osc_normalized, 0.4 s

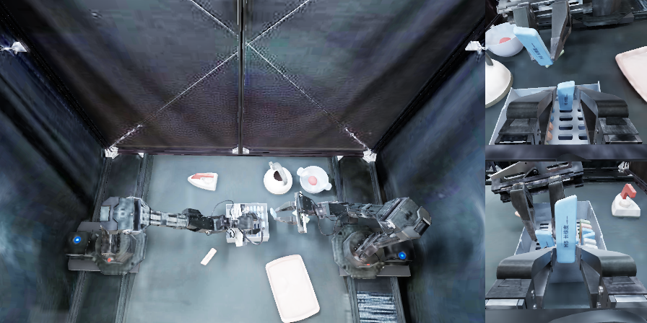R 114 -140 116, -3 95 -31, 100 2 -3, 20. L 80 -82 98, 13 -88 -45, -99 -7 -14, 20. Camera -211 -2 1252, 44 0 -90, 1 -100 1

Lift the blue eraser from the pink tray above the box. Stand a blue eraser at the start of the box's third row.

[0.000, 0.000, 0.000, 0.000, 0.000, 0.000, 1.00, 0.001, -0.002, -0.020, 0.000, 0.000, 0.000, 1.00]
